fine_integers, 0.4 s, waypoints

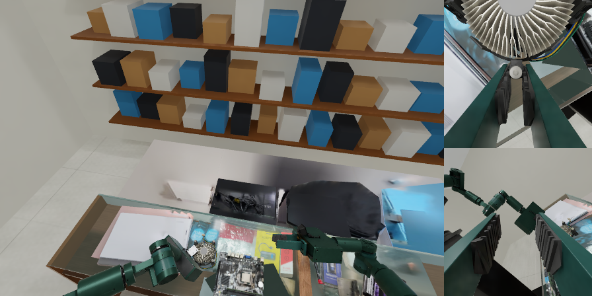R 344 -186 270, 2 100 9, 75 5 -66, 35. L 347 111 63, 17 -19 -97, -71 -70 1, 12. Base. Camera 59 -2 948, 73 -1 -69, -1 -100 0
34406,-18610,26953,-13898,-6063,-6940,3508,34697,11088,6304,27751,-11653,3573,1157,0,0,0

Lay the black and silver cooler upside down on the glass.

34442,-19123,27018,-13885,-6075,-6957,3486,34659,10853,5554,27696,-11680,3604,0,-4,-4,-1
